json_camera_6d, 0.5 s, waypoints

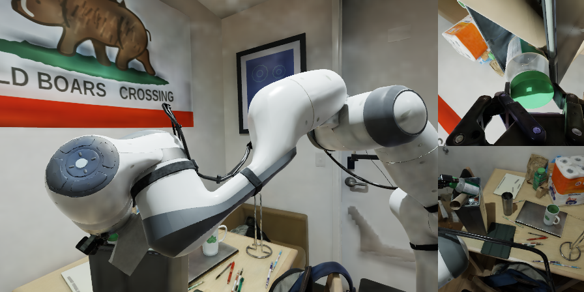R -247 194 501, -31 51 80, -47 65 -60, 65. Camera 602, -3 -100 -5
{"arm": {"position": [-0.247, 0.194, 0.501], "rotation": [0.830, 0.557, -0.038, -0.466, 0.654, -0.595], "gripper": 0.065}}

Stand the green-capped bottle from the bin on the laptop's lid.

{"arm": {"position": [-0.247, 0.168, 0.499], "rotation": [0.831, 0.555, -0.041, -0.466, 0.652, -0.598], "gripper": 0.021}}
